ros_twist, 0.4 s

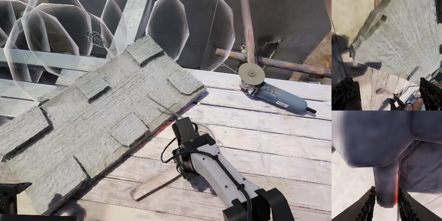R 236 -16 17, 4 9 -100, -80 -60 -8, 34. L 53 396 133, 51 -14 -85, 86 13 49, 93. Camera 53 20 796, 44 6 -90, 15 -99 0

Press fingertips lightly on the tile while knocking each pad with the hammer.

right_twist: {linear: {x: 0.042, y: 0.022, z: 0.011}, angular: {x: 0.10, y: -0.16, z: 0.00}}
right_gripper: {position: 0.049}
left_twist: {linear: {x: 0.000, y: 0.002, z: 0.000}, angular: {x: 0.01, y: 0.00, z: 0.00}}
left_gripper: {position: 0.094}
